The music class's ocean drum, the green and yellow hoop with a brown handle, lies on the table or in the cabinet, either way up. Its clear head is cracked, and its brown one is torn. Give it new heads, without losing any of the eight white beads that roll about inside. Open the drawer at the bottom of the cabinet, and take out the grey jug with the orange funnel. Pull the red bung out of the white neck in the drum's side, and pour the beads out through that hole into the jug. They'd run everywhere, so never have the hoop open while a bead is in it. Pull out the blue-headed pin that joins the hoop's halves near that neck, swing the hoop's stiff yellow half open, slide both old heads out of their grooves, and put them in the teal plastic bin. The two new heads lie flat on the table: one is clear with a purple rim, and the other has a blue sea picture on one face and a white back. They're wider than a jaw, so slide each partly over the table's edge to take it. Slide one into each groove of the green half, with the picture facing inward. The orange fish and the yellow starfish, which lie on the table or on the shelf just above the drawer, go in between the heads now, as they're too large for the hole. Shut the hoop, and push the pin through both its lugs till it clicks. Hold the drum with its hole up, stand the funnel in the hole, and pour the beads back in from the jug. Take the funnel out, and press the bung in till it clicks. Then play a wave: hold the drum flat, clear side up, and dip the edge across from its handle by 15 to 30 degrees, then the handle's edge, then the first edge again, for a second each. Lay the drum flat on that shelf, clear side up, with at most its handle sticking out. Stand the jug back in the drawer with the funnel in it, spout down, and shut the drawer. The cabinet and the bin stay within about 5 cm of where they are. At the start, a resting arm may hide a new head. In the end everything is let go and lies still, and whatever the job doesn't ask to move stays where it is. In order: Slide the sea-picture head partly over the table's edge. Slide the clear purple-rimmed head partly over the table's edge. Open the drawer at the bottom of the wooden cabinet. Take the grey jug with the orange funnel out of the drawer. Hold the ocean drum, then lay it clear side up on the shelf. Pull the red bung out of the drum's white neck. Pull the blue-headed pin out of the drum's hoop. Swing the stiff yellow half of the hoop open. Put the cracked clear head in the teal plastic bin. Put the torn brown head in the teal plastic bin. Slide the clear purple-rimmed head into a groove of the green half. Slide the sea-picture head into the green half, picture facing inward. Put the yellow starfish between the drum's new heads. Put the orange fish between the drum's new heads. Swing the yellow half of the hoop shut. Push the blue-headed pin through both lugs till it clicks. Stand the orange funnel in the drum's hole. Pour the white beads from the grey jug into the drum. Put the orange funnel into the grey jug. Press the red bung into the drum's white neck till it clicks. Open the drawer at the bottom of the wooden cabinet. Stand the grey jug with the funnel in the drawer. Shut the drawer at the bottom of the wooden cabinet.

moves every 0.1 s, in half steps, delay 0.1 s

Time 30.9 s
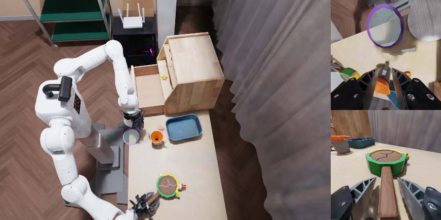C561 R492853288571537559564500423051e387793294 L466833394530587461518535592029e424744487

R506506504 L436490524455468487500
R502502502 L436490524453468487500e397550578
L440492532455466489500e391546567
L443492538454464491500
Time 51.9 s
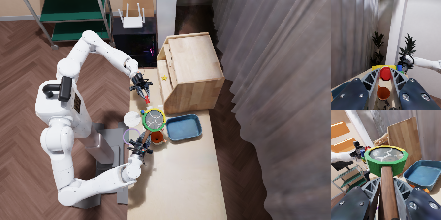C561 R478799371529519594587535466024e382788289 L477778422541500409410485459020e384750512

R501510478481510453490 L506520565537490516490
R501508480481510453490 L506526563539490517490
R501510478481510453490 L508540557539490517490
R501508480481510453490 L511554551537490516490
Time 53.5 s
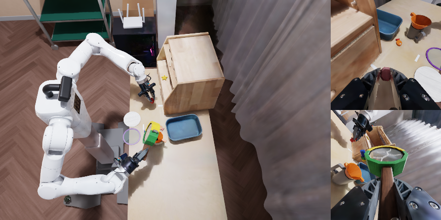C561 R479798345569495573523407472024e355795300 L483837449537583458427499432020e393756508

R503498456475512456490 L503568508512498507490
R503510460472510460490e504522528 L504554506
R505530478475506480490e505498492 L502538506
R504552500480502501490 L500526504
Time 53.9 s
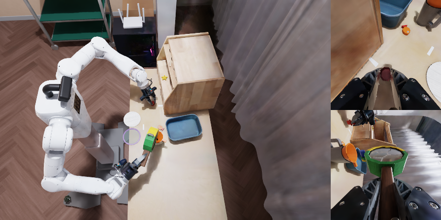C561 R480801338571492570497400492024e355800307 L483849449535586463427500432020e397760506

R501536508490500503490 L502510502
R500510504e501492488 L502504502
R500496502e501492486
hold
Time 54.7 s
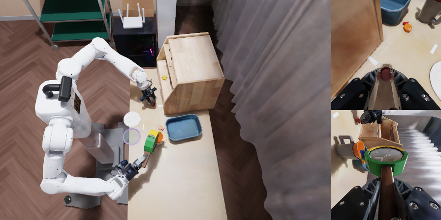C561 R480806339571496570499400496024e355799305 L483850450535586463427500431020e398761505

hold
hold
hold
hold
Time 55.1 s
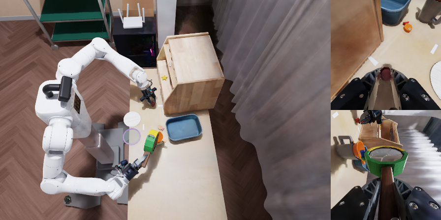C561 R480806339571496570498400496024e355798304 L484850450535586463427500431020e398761505

hold
hold
hold
hold
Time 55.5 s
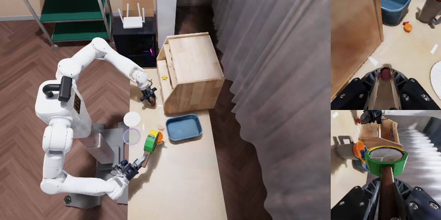C561 R480806339571496570498400496024e355798304 L484850450535586463427500431020e398761505

hold
hold
hold
hold
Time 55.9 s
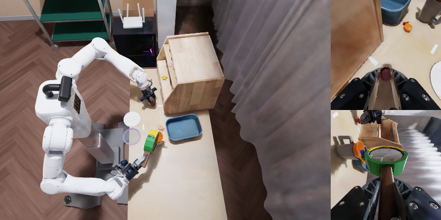C561 R480806339571496570498400496024e355798304 L484850450535586463427500431020e398761505

hold
hold
hold
hold
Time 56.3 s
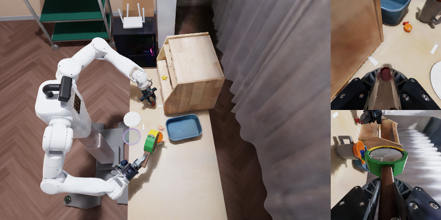C561 R480806339571496570498400496024e355798304 L484850450535586463427500431020e398761505

hold
hold
hold
hold
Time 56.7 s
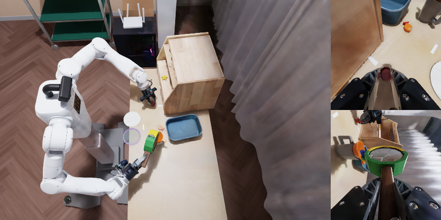C561 R480806339571496570498400496024e355798304 L484850450535586463427500431020e398761505

hold
hold
hold
hold
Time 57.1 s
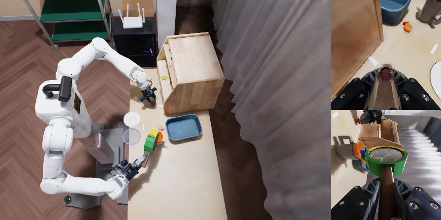C561 R480806339571496570498400496024e355798304 L484850450535586463427500431020e398761505

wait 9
L500500500500500500515
L500500500500500500515
L500500500500500500512
hold
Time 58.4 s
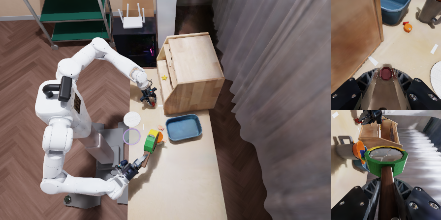C561 R480806339571496570498400496024e355798304 L484850450535586463427500431033e397760505

hold
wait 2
R503496508490498503490 L490472507
R507492516480498507490 L479444517498498498500
R507484520473498508490e503458446 L480428497485498489500
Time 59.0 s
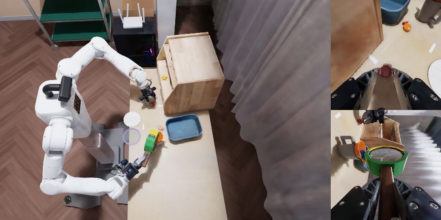C561 R481805341571503571501400503024e355796301 L481845452536586463428500431033e394758507

R507484520473498508490e508452442 L480430473473498482500
R504486528473496508490 L478440465469498482500
R504486526473498508490 L480444465469496482500
R506480526474500506490 L482446463471496480500
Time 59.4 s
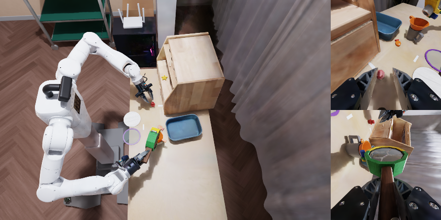C561 R482803345569522569508403522024e358789293 L478832446548570447429495429033e384754511

R508478527474500506490 L480446461471498480500
R510476529476498506490 L481444455469498482500
R510478531476498506490 L483444453469498484500
R512478533474498506490 L484446443469498484500
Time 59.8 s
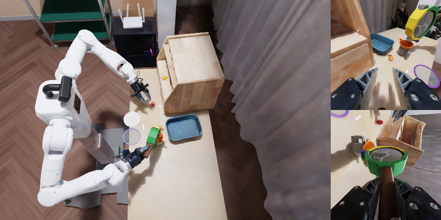C561 R484800351568538563514409540024e364785287 L475821437558550435430489430033e378752513

R512476535474498506490 L484448437469498486500
R512474537474500506490 L483448423467502488500
R512476537474500506490 L488446413467502488500
R514476539474498506490 L490448405467502490500
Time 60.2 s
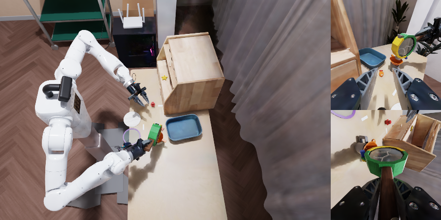C561 R486796358564554554520420556024e377780283 L473809423563526427429481432033e378754512

R516478537474498506490 L490450401467504490500
R518476537474498504490 L492472441482502495500e513536489
R518476539474498504490 L493492482e496518496
R519474541476500504490 L502494500
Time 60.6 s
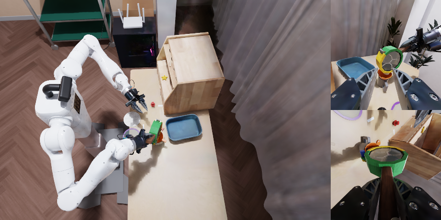C561 R488794365560568543524434571024e394777284 L472804410563514423427474436033e382759511

R521474541476500504490 L502494498
R513484517492500499490 L500498500
R505494492508500495490e478470471
R494512464516502495490e432456442
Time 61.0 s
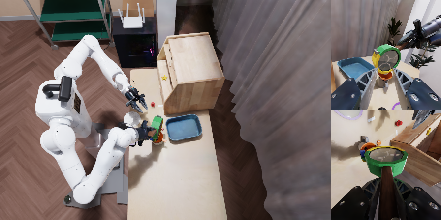C561 R490791370559570540524437574024e402777287 L472803410563513423427475436033e381760511

R491518453521502491490
R489522451523502491490
R487522451520502493490
R487522451520502493490
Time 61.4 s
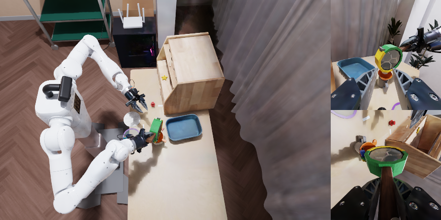C561 R488793363563557552519423561024e387768277 L472803410563513423427475436033e381760511

R487524453522502493490
R494520466512504499490
R501512480
R505498492
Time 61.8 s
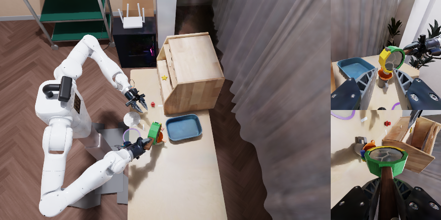C561 R486796357565551557518417553024e377764275 L472803410563513423427475436033e381760511

R504498494
R504498496
R504498496
R502500496
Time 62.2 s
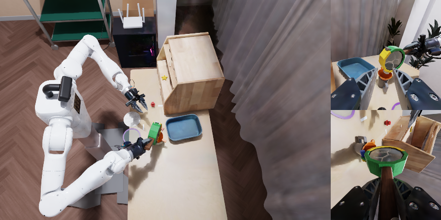C561 R486796357565550557518417553024e377764275 L472803410563513423427475436033e381760511

hold
hold
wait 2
R492496473522500493490 L498496500502502500500
R482492445547500487490 L498492502506502498500
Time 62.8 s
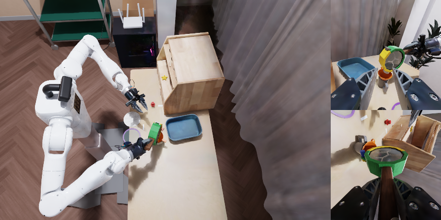C561 R485794356566545561515414548024e373766276 L472803410562514423427475437033e381759511

R485506451550514509490 L498488504508500497500
R493510482542522531490 L498488504508500497500
R497504518536520538490 L498488504508500499500
R498506530529518544490 L500488506508500499500
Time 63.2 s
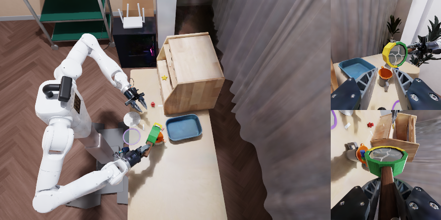C561 R484796350569535564535407515024e365774280 L471801411562518424426480436033e380757512

R497504540529516546490 L498488504508500497500
R499502540529516544490 L498488504508500497500
R497504540529514544490 L498488504508502499500
R496506538529514544490 L500488504508502499500
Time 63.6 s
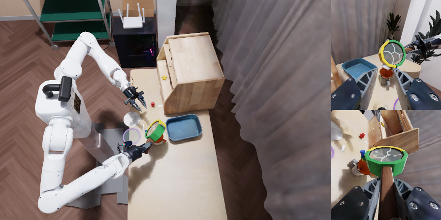C561 R484798357563545564565425489024e371776281 L471799412562522424426484435033e378755512

R496508538531512544490 L498488504508500497500
R496512538535512544490 L498488504508500497500
R496514538535510544490 L498488504508500499500
R494514538537508544490e525532522 L498486504508500497500
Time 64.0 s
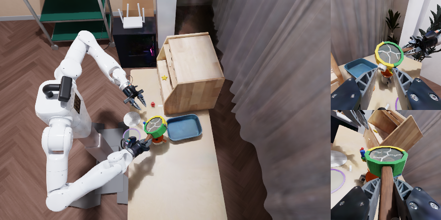C561 R483801363555548568582451469024e376780283 L470797413561525425425489435033e377753513

R492514538537508542490 L498488504506500496500
R492518536537510542490 L500488504508502497500
R490518537539508543490 L500488506508502499500
R492518538539508543490 L498486504508500499500
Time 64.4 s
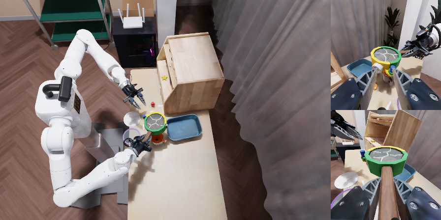C561 R481805371544543579588495453024e379789290 L470794414561528426424494435033e376750513

R492518538539508545490 L498488504508500497500
R490518537539508545490 L498488504508500497500
R494508524523504523490 L500494504
R497500510508500505490 L500496500
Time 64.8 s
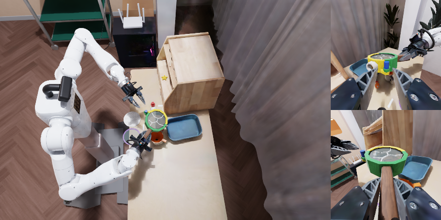C561 R479809377538535586582531451024e380796296 L469792414561531428424498435033e375749514

R500496504
R498496506
R498496506
R498494506
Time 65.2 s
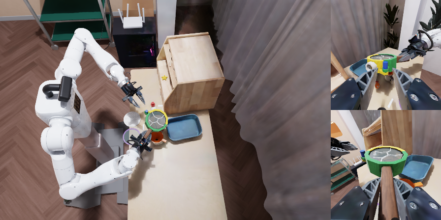C561 R479809377538535586582531451024e380797297 L469792414562531428424498435033e374749514

R498494506
R498498504
hold
hold
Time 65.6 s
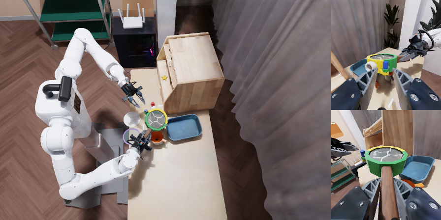C561 R479808377538534586582531452024e380797297 L469792414562531428424498435033e375750513

hold
L513506487
L524512471498500498500
L528514466
L528518468
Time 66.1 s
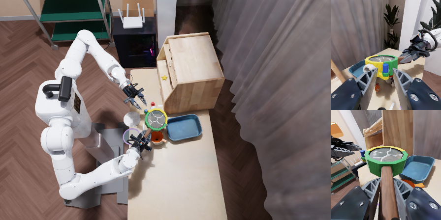C561 R479808377538534586582531452024e380797297 L472793410562530428424499435033e379752513

L521516477
L513510487
L506506496
L502504498
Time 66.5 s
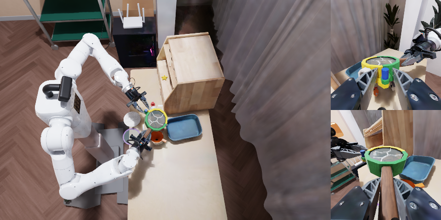C561 R479808377538534586582531452024e380797297 L476795406562530427424499435033e384757511

L502504500
hold
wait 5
L500500500500500500467
L500500500500500500467
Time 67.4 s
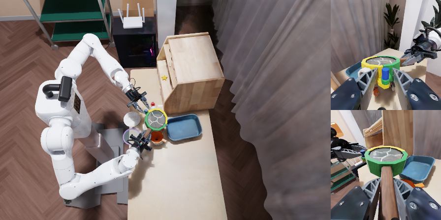C561 R479808377538534586582531452024e380797297 L476796406562530428424499435020e385757511

L500500500500500500480
L498500500500500500484
L498500500500500500484
L498500500500500500484
L500494498
L502486496
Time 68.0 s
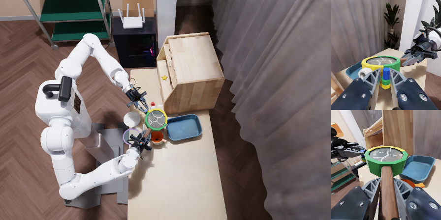C561 R479808378538534586582531452024e380797297 L476796406562530428424499434017e385757511

L504476494
L506468492
L509452489
L509446489
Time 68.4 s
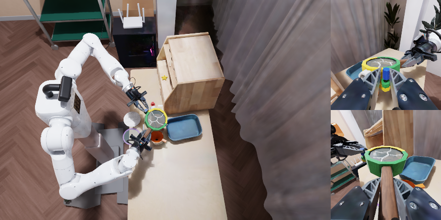C561 R479808378538534586582531452024e380797297 L477791405562531428425498434017e385756511

L494446508
Re503492490 L478452527
Re503490488 L472500556510508505490
L471542576519516511490
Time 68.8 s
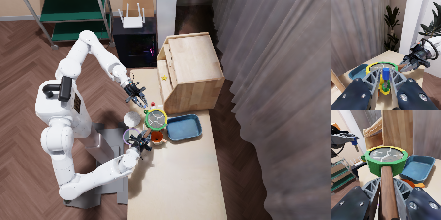C561 R479809377538534586582531452024e380796297 L473785410559533426422499437017e380751513

L480564595525514514490
L480564593525514514490
L478566593525514514490
L480566593525514514490
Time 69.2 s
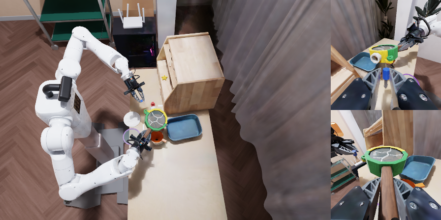C561 R479808378538534586582531452024e380796296 L467798428545552428415501448017e373746514

L483574585529518514490
L485578581531520514490
L490588567535524514490
L494596560541526513490
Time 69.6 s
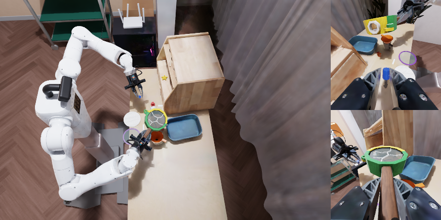C561 R479808378538534586582531452024e380796296 L463815445528573437407503463017e376748513

L499598544543528511490
L502598536543530511490
Re503492490 L500600530543530511490e566554474
Re503492490 L502602530545530511490e564556468
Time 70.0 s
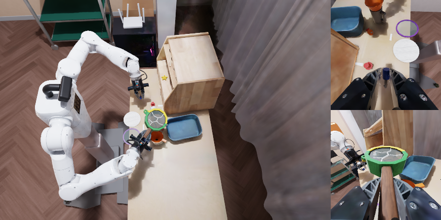C561 R479808378538534586582531452024e380795295 L462837454509592462401504487017e388755510

R497506478489498485490 L503592520536526508490
R497510458482498469490 L503586520530522508490
R493512447478498465490 L497566514518512505490
R491516449478498467490 L500544502
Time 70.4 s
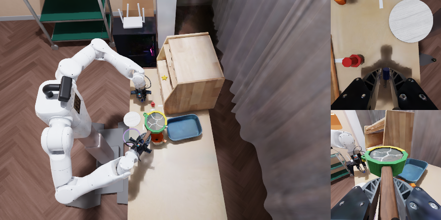C561 R479810371543536583587510451024e377791291 L462854457500598482400500503017e397763505

R494508470489498481490 L502522502
R497502492 L500508502
hold
hold
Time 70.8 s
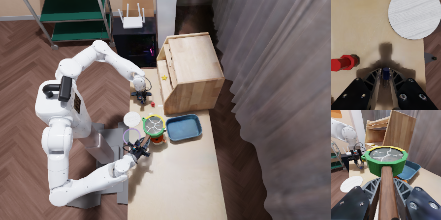C561 R478811367545536582588500452024e373788289 L462857458500598482400500503017e398764504

hold
L502500500500500500514
L500500500500500500514
L500500500500500500512
hold
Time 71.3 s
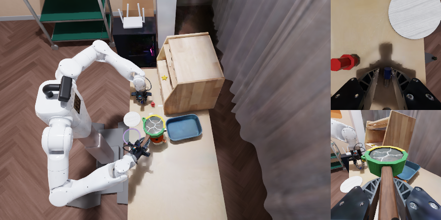C561 R478811367545536582587500451024e373788288 L463857458500598482400500503029e398764504

hold
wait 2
L500462496498498500500
L500426494
L512406471492488494500
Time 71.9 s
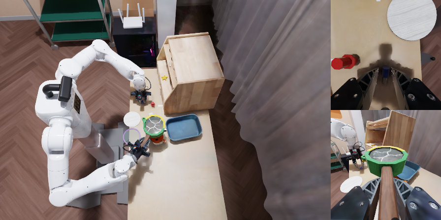C561 R478811367545536582587500451024e373788288 L462850458500598481400500502030e397763505

L513410447487478491500
L514414435485474491500
L514414431483472491500
L514414431483472491500
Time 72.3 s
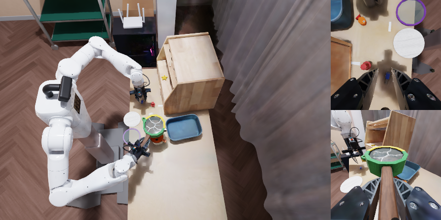C561 R478811367545536582587500451024e373788288 L465832445509595472402504482030e395759507

L512416433483472491500
L512416431483472489500
L512414431483472489500
L513416425485474491500
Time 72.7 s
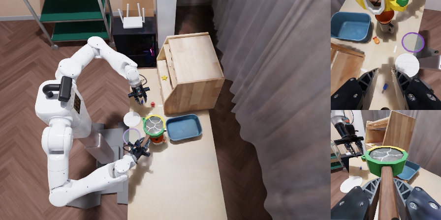C561 R478811367545536582587500451024e373788288 L467817433521591464408507462030e395758507

L514426431488474493500
L513438425488472499500e549418485
L518440413488472501500e562446472
L524450401490476503500e577468455
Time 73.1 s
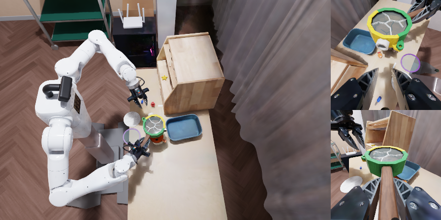C561 R478811367545536582587500451024e373788288 L471802416532585459418504443030e404745504

L527458395492480503500e586478441
L518478443496490502500
L507496488
L502502502
